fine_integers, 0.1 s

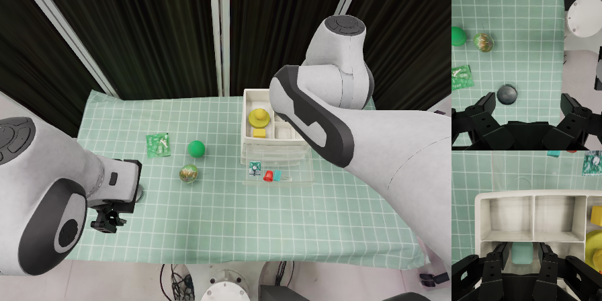R 612 -183 224, 0 1 -100, -2 100 1, 40. L 333 248 304, -1 -2 -100, -100 0 1, 85. Camera 233 5 869, 38 3 -92, 4 -100 -1
61184,-18274,22402,312,-31398,-84,3988,33320,24789,30446,22039,-22124,153,8495

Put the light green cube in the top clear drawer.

61507,-18259,22496,269,-31403,-16,3983,33323,24787,30447,22039,-22125,153,8493
